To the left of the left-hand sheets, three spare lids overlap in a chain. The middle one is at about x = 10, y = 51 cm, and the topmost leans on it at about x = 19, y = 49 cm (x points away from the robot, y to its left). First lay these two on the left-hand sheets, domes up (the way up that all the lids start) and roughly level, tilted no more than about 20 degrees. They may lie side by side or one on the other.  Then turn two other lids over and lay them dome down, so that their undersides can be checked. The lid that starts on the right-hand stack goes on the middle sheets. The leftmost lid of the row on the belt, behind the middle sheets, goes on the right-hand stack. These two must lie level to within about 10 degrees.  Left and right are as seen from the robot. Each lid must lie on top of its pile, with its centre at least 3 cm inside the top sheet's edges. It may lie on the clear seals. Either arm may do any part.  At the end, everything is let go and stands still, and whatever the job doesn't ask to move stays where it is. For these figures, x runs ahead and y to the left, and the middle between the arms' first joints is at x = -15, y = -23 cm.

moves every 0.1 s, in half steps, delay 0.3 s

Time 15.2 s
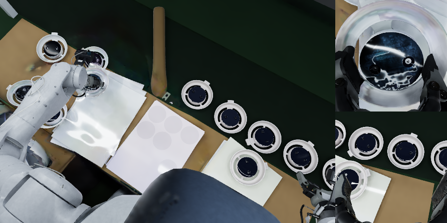C572 R626707265524559577595500470121e558700167 L419740362499594534599506487088e385664271

L524506489501502497490
L524508489503500496490
L528508489
L529508486504500498490
L530508488
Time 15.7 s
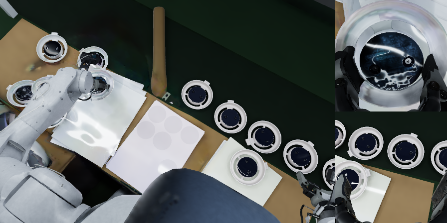C572 R626707265524559577595500470121e558700167 L424740360501593536599504487088e385666270

L531510485503502496490
L530508488
L520506491
L518512495502500499490
L514520497
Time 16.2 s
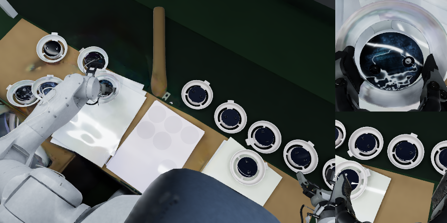C572 R626707265524559577595500470121e558700167 L431743357503592539599502488088e387669267

L513526495501500497490
L511524494
L509520495502500499490
L510518497
L507518496
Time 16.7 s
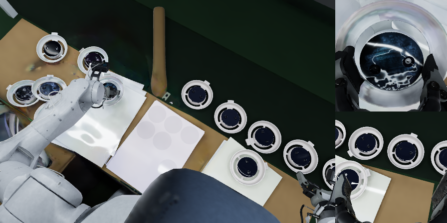C572 R626707265524559577595500470121e558700167 L435747355504592540599501488088e389672266

L508516498502500499490
L506514499
L507512496
L504506498
L503506501
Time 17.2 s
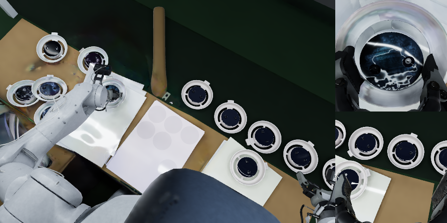C572 R626707265524559577595500470121e558700167 L436751354504591541599501488088e390674265

L501510502
L502512499
L502510499
L501508502
L501510502
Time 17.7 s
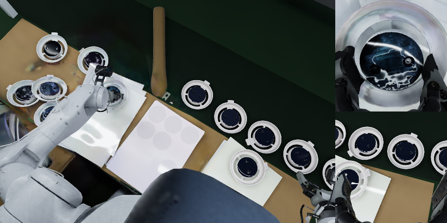C572 R626707265524559577595500470121e558700167 L437754354504591541599500488088e391676265

L502510499
L502510499
L501510502
L501510502
L502510499
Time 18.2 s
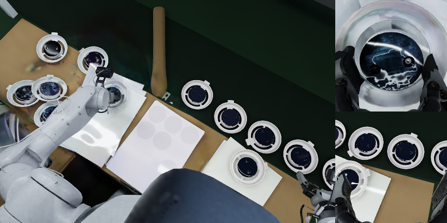C572 R626707265524559577595500470121e558700167 L437756354504591541599500488088e392676265

L502506499
hold
hold
hold
hold
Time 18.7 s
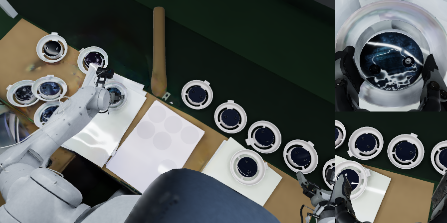C572 R626707265524559577595500470121e558700167 L437758354504591541599500488088e393677265

L501502497500500500514
L501500497500500500510
L499500498500500500507
L501496502
L501474502
L499452503
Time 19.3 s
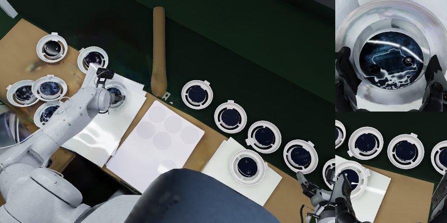C572 R626707265524559577595500470121e558700167 L437758354504591541599500488097e393677265

L486422508499498503500
L473406508497498506500
L471432514498500505500
L473468513498500505500
L473488505
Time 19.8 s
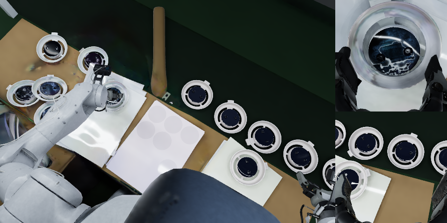C572 R626707265524559577595500470121e558700167 L435748354503592539599502489097e390674266

L471486509497500504500
L468488508
L468488508497498504500
L469488506497498504500
L479490507
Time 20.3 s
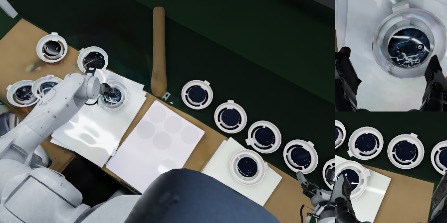C572 R626707265524559577595500470121e558700167 L429741356499593537599505488097e386668268

L479494507497498504500
L473496505
L471494509498500505500
L468494508
L468494508497498504500
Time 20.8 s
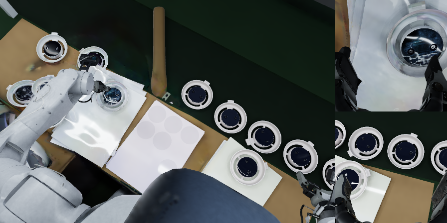C572 R626707265524559577595500470121e558700167 L423739357497594534599508489097e384665269

L468494508497498504500
L469494510497500504500
L477494508
L476496506499498503500
L473496505497498504500
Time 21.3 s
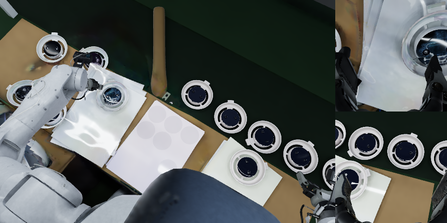C572 R626707265524559577595500470121e558700167 L415738359493594532599511489097e383663270

L470498507496498505500
L469496510
L471496509497500504500
L468496508498498505500
L471496509
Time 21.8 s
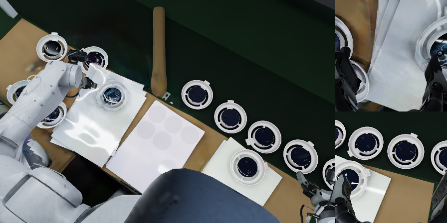C572 R626707265524559577595500470121e558700167 L409738360490595529599513490097e383661271

L478498505499500503500
L476498506497500504500
L473498508
L471498509497498504500
L471498509498498505500
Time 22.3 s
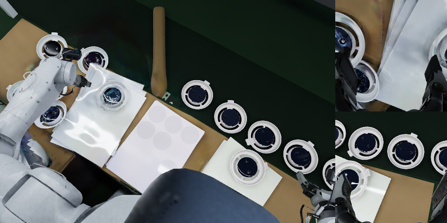C572 R626707265524559577595500470121e558700167 L402738361487595528598516490097e382660272

L471498509498500505500
L470498507497500504500
L468496508497498504500
L476498506e499486510
L479498507497500504500e499486510
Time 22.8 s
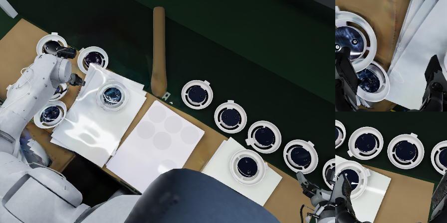C572 R626707265524559577595500470121e558700167 L395738363484595525598519489097e382658274

L472500506
L470500507497498504500
L470500507498498505500
L471498509498500505500
L470498507
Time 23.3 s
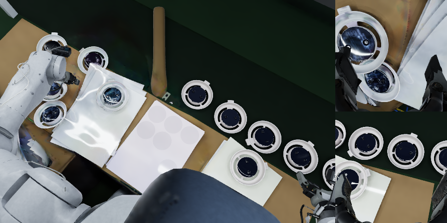C572 R626707265524559577595500470121e558700167 L388739364481596522597522489097e382656276

L468498508497498504500
L477498508
L479500507499498503500
L475504505497500504500
L471506505497500504500
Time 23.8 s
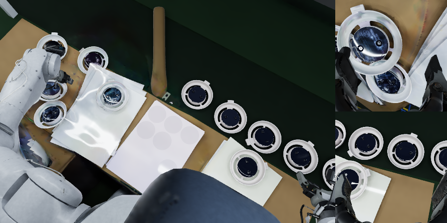C572 R626707265524559577595500470121e558700167 L381739365478595520596525489097e383656278

L473506505497498504500
L475506505
L480506504499500503500
L480506504499500503500
L483506502499498503500
